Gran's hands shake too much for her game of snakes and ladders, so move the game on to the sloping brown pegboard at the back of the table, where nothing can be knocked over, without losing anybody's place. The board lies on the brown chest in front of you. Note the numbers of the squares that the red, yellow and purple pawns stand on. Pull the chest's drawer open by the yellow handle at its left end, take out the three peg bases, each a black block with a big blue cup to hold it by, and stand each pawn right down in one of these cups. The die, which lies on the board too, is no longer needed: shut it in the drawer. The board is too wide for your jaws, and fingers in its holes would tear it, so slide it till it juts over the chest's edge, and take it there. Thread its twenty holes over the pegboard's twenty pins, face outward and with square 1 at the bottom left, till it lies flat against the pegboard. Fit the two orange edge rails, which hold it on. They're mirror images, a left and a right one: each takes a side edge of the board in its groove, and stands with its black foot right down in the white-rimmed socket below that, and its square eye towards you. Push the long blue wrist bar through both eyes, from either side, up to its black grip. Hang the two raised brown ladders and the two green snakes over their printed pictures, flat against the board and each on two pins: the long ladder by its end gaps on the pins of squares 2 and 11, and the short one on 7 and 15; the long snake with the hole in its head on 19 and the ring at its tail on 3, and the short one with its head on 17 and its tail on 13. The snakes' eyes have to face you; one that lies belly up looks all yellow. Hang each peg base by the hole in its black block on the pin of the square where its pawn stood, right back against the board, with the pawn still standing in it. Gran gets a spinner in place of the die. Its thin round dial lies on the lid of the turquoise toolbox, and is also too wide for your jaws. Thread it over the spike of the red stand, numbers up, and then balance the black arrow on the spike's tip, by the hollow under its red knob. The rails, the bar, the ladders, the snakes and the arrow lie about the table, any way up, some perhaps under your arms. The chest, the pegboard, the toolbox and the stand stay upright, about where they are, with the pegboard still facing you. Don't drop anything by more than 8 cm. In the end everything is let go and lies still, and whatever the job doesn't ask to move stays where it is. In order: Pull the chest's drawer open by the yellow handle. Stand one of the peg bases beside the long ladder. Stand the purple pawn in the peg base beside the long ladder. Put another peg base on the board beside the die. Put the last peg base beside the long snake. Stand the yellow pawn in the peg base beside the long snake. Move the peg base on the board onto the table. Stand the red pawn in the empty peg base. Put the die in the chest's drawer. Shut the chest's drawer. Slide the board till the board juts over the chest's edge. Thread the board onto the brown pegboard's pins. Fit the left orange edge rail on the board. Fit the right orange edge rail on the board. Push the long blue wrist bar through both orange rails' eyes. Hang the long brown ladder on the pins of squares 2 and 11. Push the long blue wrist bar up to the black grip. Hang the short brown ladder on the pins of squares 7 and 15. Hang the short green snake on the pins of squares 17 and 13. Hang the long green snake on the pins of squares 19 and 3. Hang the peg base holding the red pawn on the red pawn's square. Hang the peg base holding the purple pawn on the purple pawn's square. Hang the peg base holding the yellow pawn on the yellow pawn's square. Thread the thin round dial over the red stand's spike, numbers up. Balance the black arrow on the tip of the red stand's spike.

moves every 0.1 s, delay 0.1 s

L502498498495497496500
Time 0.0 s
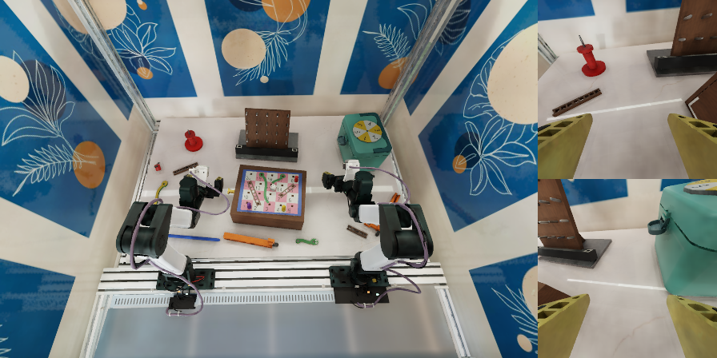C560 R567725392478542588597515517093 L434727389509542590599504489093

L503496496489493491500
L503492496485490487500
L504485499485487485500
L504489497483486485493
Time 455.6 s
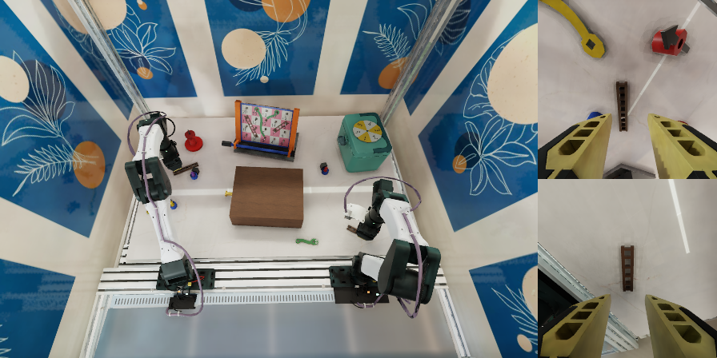C560 R587736333500600499550500586040 L395735406500600503454498589043

L503499489495502499500
L503499490495502499500
L503499491496501499500
L502499494498501499500
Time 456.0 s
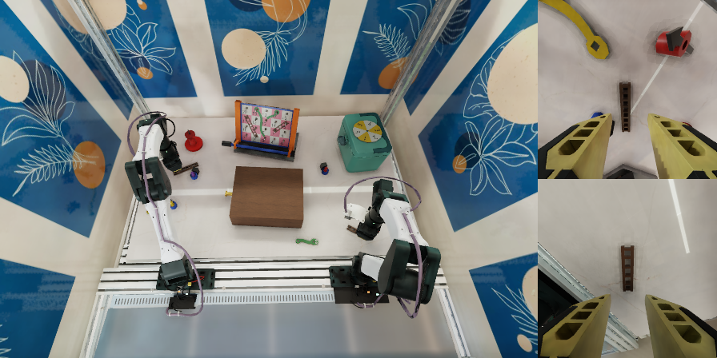C560 R587736333500600499550500586040 L396735405500600501455499589043

L501499497
L501499497
L501499497
L502499497
L501499497
L501499497
L501499497
L502499497
L501499497
L501499497
L501499497
L501499497
L501499497
L501499498
L500506504502500500500
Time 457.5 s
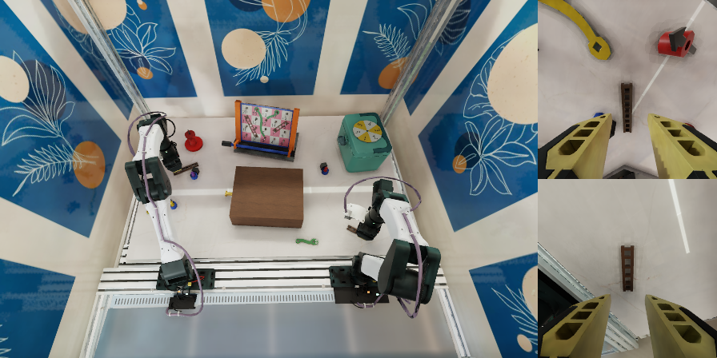C560 R587736333500600499550500586040 L396736404501600500455501589043

L498513509505500501500
L498513509505500501500
L498516508504500501500
L498514508504500501500
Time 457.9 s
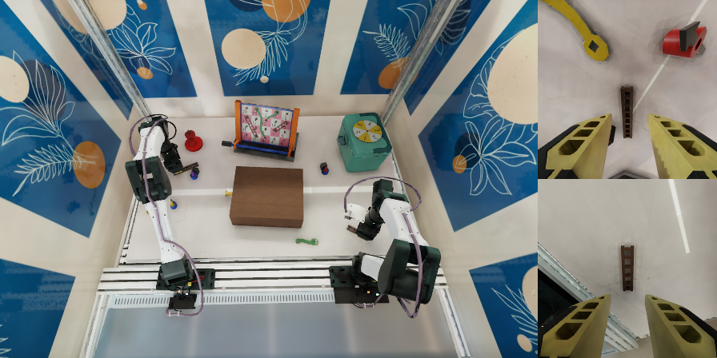C560 R587736333500600499550500586040 L396739404501600500455500589043

L499514506503500501500
L500515502
L500513501501500500500
L500511499
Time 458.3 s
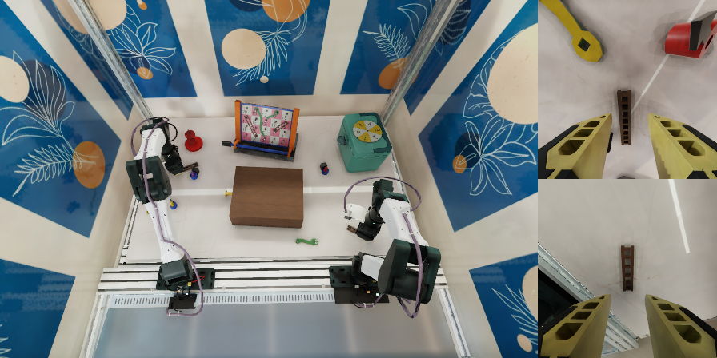C560 R587736333500600499550500586040 L396742405500600501455499589043

L500509500500500500500
L501510498
L501509498499500500500
L501509499
